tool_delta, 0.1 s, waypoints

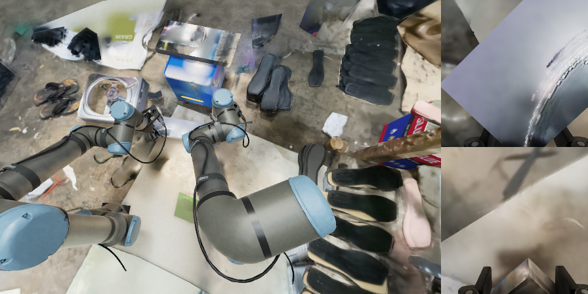R -54 928 306, -7 100 -7, 57 -2 -82, 66. L -379 928 302, 7 100 5, 57 0 -82, 62. Camera 980, -5 97 23, 100 5 0

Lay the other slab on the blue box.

R502493464502500501477 L512496470501503500481
